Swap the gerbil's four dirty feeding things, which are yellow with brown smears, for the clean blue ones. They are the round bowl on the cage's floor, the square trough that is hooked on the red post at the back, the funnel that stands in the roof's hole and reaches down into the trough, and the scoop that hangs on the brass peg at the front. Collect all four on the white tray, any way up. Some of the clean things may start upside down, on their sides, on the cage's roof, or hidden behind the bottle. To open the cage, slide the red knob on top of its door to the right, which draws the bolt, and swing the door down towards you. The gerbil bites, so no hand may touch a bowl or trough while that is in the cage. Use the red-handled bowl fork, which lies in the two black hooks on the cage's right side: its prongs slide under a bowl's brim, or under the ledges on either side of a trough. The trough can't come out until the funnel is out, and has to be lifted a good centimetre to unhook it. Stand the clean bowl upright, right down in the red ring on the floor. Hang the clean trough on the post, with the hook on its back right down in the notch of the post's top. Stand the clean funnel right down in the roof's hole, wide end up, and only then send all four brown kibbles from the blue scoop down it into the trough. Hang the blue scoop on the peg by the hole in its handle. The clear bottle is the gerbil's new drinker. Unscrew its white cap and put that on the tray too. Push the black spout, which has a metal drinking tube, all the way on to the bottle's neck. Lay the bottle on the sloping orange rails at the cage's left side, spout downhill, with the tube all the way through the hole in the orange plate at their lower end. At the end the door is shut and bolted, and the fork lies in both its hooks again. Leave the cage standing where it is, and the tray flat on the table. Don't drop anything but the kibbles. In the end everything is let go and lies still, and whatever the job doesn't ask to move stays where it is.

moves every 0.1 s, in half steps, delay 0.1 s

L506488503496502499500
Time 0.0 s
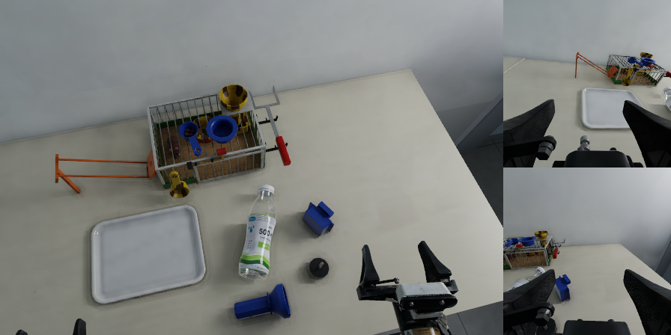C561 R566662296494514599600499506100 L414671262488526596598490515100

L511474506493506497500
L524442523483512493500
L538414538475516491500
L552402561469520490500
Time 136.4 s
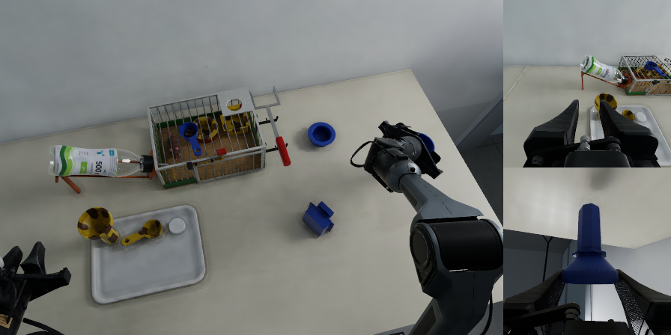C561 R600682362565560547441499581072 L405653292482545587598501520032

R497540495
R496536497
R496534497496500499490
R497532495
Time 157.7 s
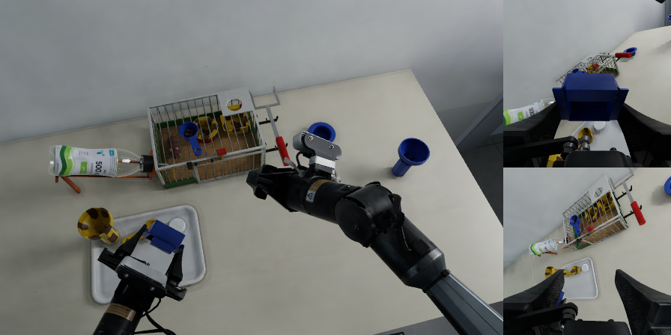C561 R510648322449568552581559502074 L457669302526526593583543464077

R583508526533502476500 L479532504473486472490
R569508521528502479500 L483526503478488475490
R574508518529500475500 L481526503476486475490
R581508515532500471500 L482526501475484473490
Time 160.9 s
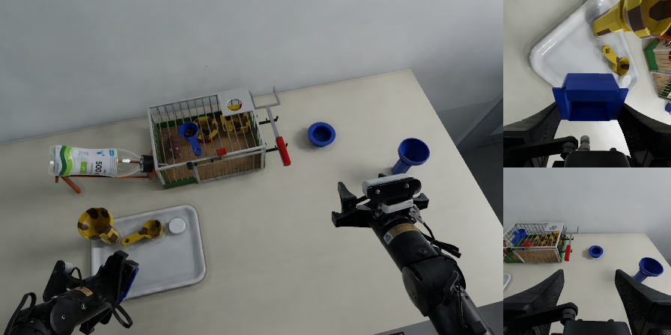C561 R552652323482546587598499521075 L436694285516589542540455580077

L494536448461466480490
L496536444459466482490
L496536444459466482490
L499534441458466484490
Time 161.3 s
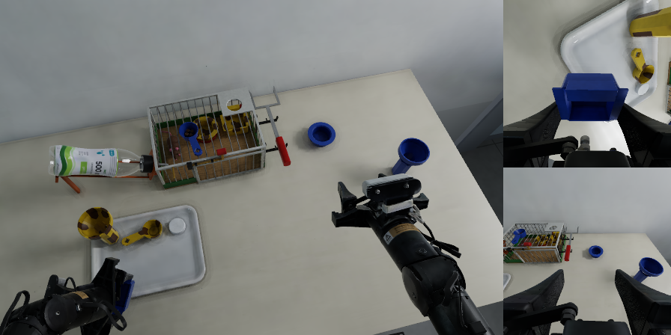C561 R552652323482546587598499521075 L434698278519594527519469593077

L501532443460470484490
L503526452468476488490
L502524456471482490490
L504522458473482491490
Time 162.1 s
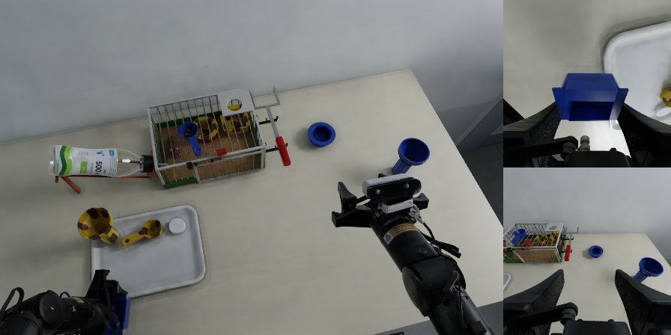C561 R552652323482546587598499521075 L433701271522597512499488599077

L508518459475488493490
L505518462479490494490
L504516468483494495490
L505514474487496495490
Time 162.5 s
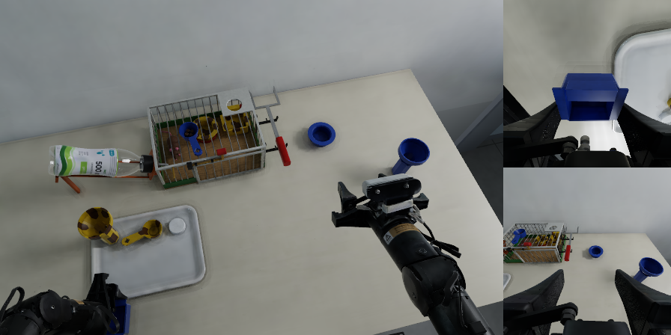C561 R552652323482546587598499521075 L434702269523597508494494600077

L505512474487498495490
L507512475489498496490
L507512475489498496490
L506510481491498496490
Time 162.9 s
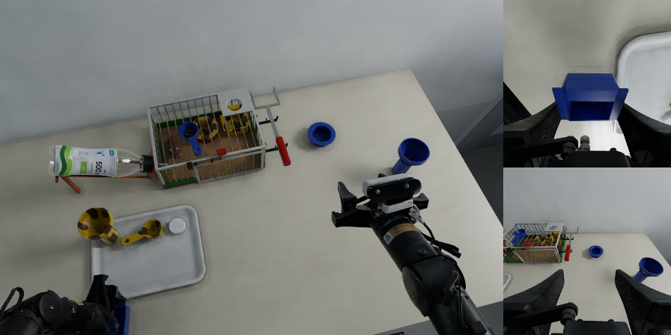C561 R552652323482546587598499521075 L434703267524597506493496600077

L504506489494498499490
L503502494
hold
hold
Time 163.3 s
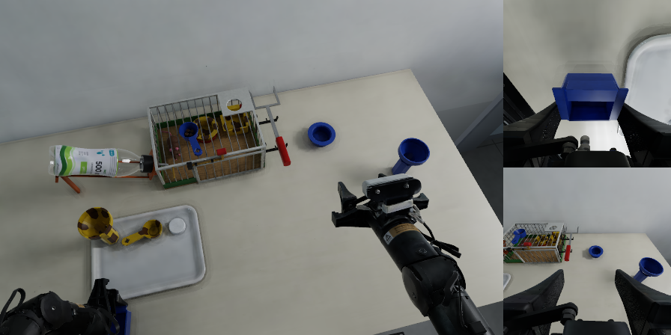C561 R552652323482546587598499521075 L434704266525597503492499600077

hold
hold
L500506500
L500514500
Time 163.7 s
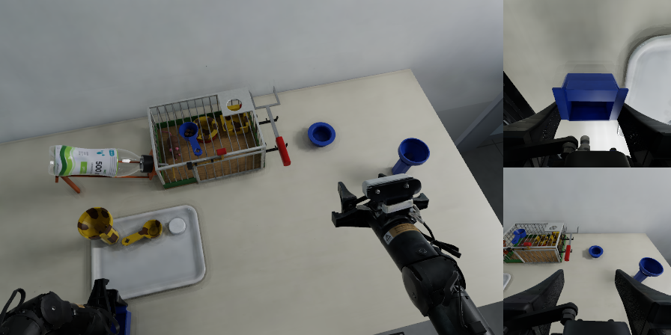C561 R552652323482546587598499521075 L434704265525597503491500600077

L500520502
L499524506502500498490
L498522508
L498520508
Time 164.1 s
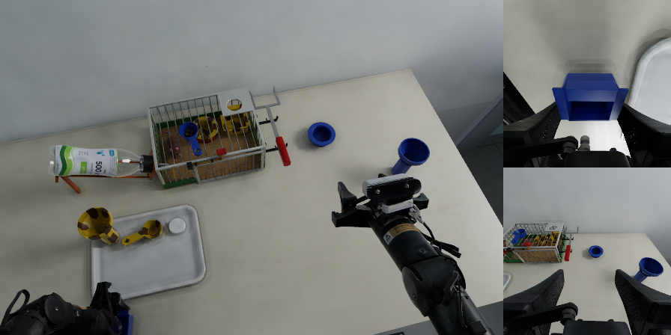C561 R552652323482546587598499521075 L435707264526597501491502600077

L497516507
L497516507
L497518507
L497514507
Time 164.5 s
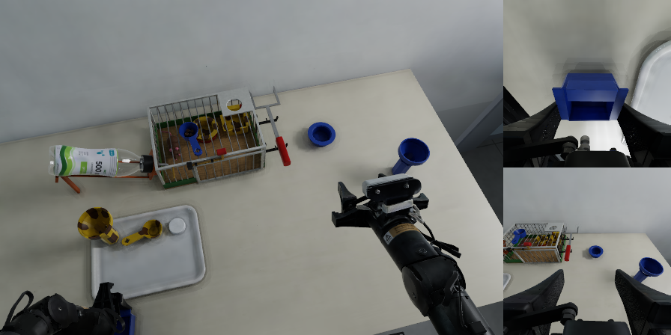C561 R552652323482546587598499521075 L435710264526597501491501600077

L497508507
L497504507
L495502505
L495502505
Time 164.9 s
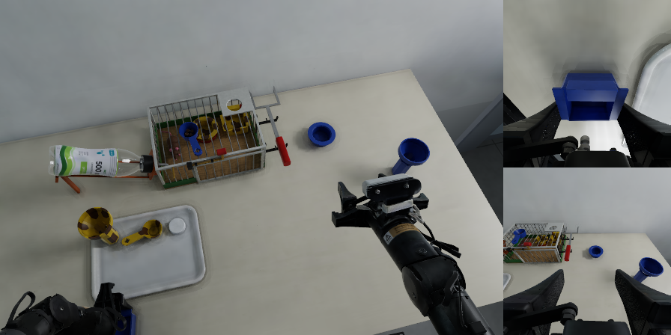C561 R552652323482546587598499521075 L435711265526597502491501600077

L497502504504500501515
L497500504502500500515
L498500502502500500510
hold
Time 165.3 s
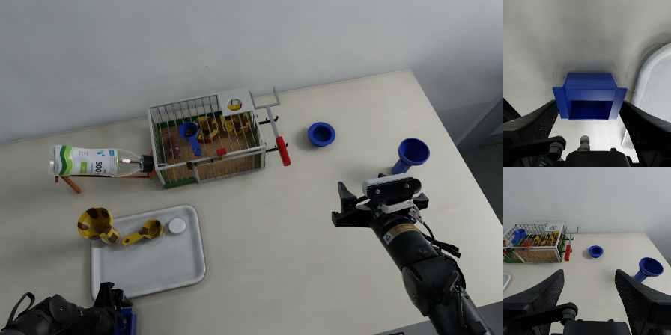C561 R552652323482546587598499521075 L434711265526597503491499600090

hold
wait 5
L498488500
L494476501
L485444501
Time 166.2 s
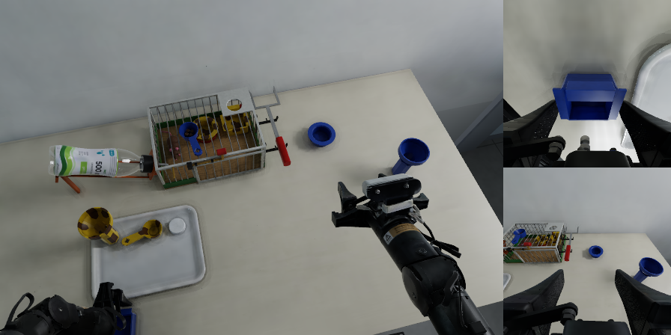C561 R552652323482546587598499521075 L434711265526597503491499600090

L479416504500504502500
L481418533506514509500
L488430555513524517500
L496446573518530522493
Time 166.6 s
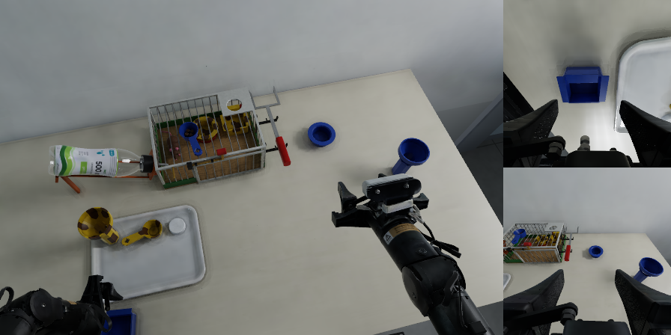C561 R552652323482546587598499521075 L431700268524597505495496600090

L503452580520534524493
L503468558513524519500
L506472556512524521500
L509472561512526523500
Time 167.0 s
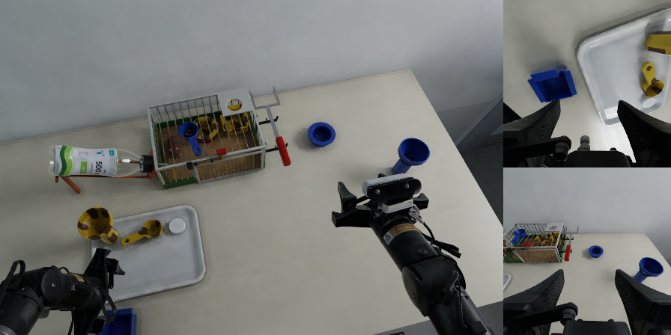C561 R552652323482546587598499521075 L432693280515598513512486598084

L506476552511522518500
L509472559512522521492
L514470566514524523492
L513474558512520521500
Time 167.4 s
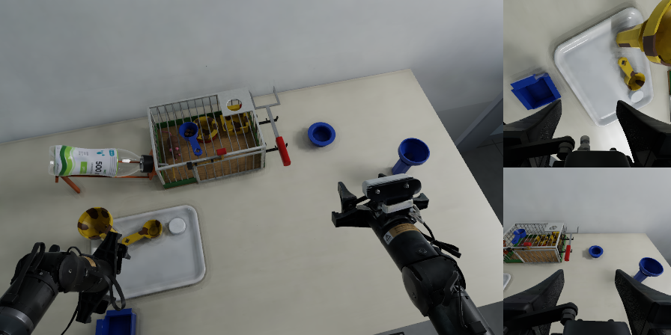C561 R552652323482546587598499521075 L434689289507598518527481594078

L515472562514520521500
L520470567516522523500
L517472560514518521500
L522472563514518521492
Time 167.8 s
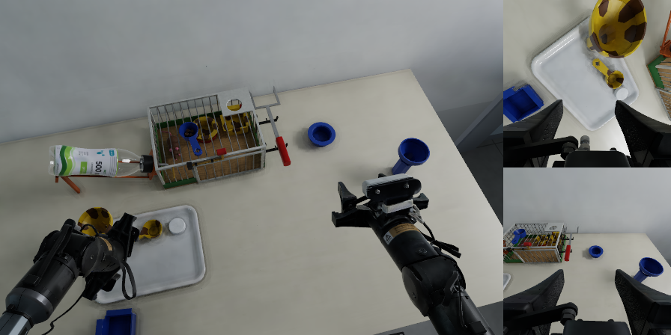C561 R552652323482546587598499521075 L436686299499597525541477588076

L526472568516520523492
L525474560514518521500
L529474563516518523495
L534472570517518526495
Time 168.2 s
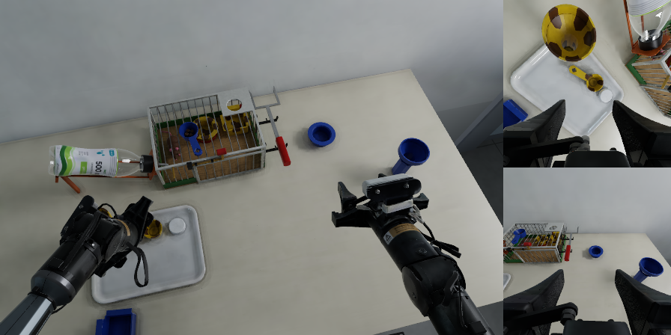C561 R552652323482546587598499521075 L440683309492594533553476581068

L531476561516516523500
L535476562518518524495
L540476567519518526500
L537478560518516524500
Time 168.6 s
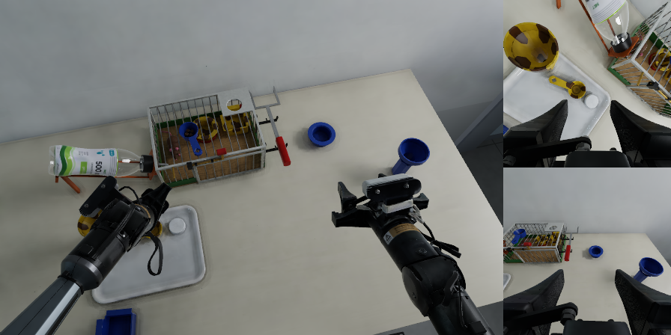C561 R552652323482546587598499521075 L446681319484589543565477573062

L541480561520516524500
L547482564520516524500
L542482555518514522500
L548482556520516522492
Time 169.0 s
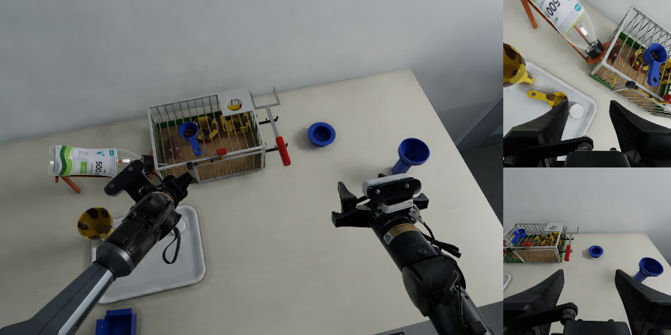C561 R552652323482546587598499521075 L453680328479582552575479563061

L554484557522518525492
L549484550520516522500
L556486549520518522495
L561486552522518525500
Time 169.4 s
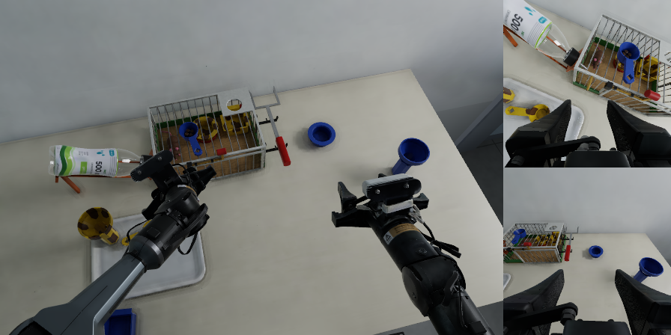C561 R552652323482546587598499521075 L462680337475574563584484552051

L554486547521516520500
L559488542523518521500
L560488540523518521500
L556486539521518518500
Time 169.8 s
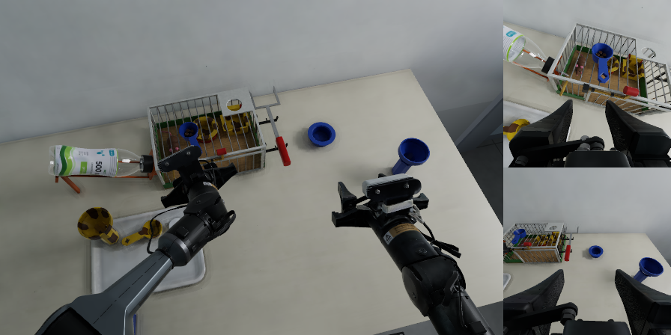C561 R552652323482546587598499521075 L470681344475566571590490542049

L553486533519516516494
L548484527516514513494
L543484522514512511500
L537484519515510509500
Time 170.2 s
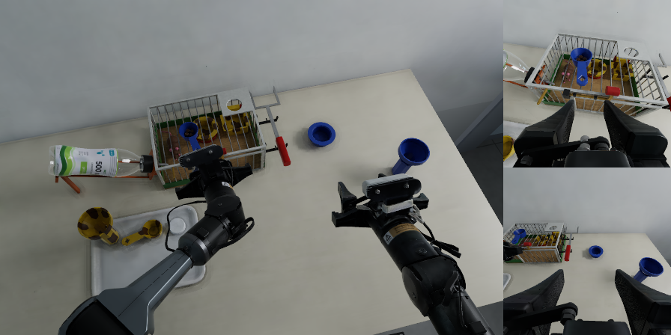C561 R552652323482546587598499521075 L477682348475558577594495533044

L532484516513510507500
L528484513511508506500
L526482513511508504500
L526482511511508504500
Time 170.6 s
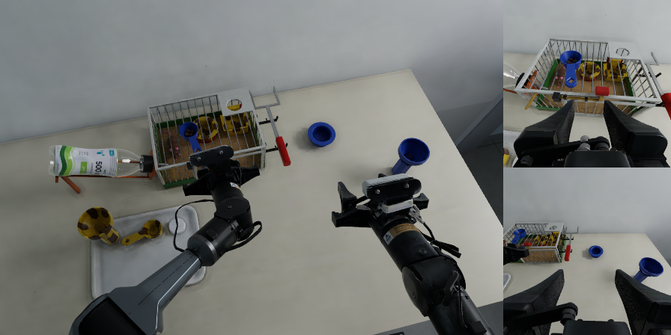C561 R552652323482546587598499521075 L480683350476554580596499529044

L528484512511508504500
L524482511510506502500
L519482508508504502500
L515482505506502499500
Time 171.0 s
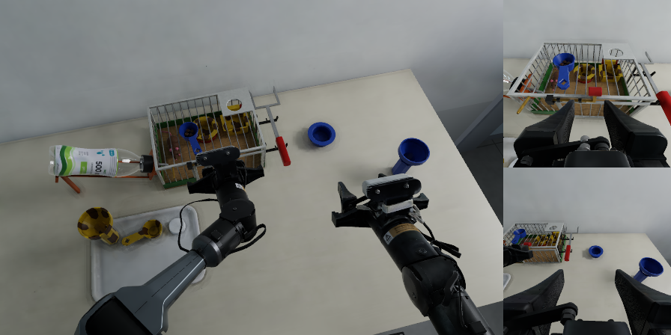C561 R552652323482546587598499521075 L483683351478552582597501526044

L513482505506502499500
L511482504506502499500
L509482504506502499500
L507486503
